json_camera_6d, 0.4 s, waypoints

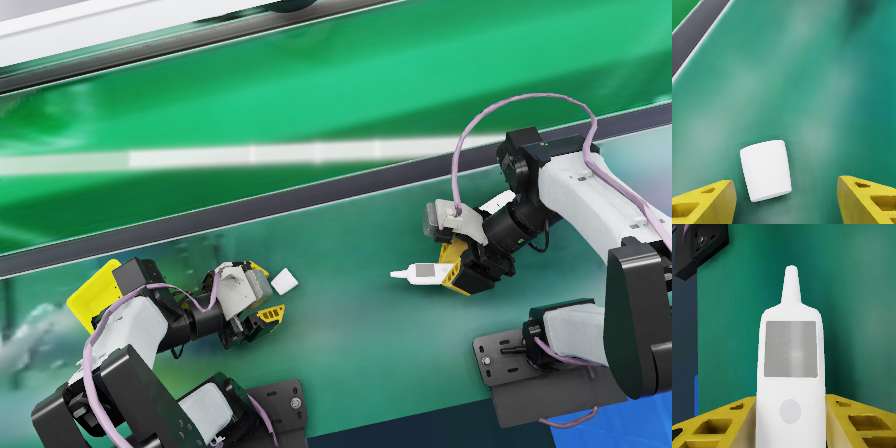R 160 68 797, -60 56 58, 1 -72 70, 31. L -102 105 852, 78 -21 59, 46 83 -30, 52. Camera 877, -9 -28 -96
{"right": {"position": [0.160, 0.068, 0.797], "rotation": [-0.803, -0.421, -0.423, 0.007, -0.716, 0.698], "gripper": 0.031}, "left": {"position": [-0.102, 0.105, 0.852], "rotation": [0.428, -0.509, -0.747, 0.462, 0.833, -0.304], "gripper": 0.052}}

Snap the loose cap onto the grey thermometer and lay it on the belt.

{"right": {"position": [0.160, 0.072, 0.800], "rotation": [-0.811, -0.397, -0.431, -0.021, -0.715, 0.699], "gripper": 0.000}, "left": {"position": [-0.101, 0.099, 0.870], "rotation": [0.416, -0.536, -0.735, 0.519, 0.803, -0.292], "gripper": 0.052}}
